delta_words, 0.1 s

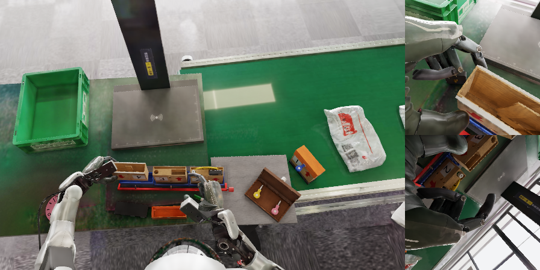R -53 1004 275, -81 46 36, 13 -46 88, 62, tips 23 104 124, 22 177 123, 2 108 56, -15 114 66, -36 110 60. L -374 1165 398, 67 75 0, -1 1 -100, 39, tips 21 -109 126, 23 -159 127, 2 -109 60, -15 -115 69, -37 -114 64. Camera 1300, -1 90 43, 100 1 0

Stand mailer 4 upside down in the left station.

R right 0 tipaway 0 open 4t500501500i500500500 L right 4 down 5 tipright 1 close 39t500500500i500500500m500500500
